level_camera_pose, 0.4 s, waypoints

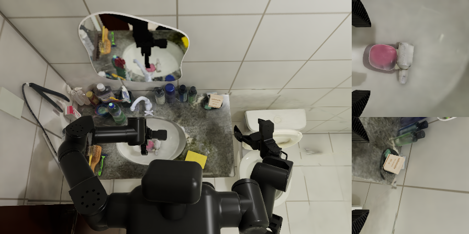R 310 1091 349, -22 59 77, 96 -1 28, 105. L -187 1367 315, 0 100 0, 0 0 -100, 101. Camera 1318, -1 94 33, 100 1 0
R578773337478559577596499528105 L453842329500600500500500400101

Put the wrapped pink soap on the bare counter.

L453843329500600499500499400101
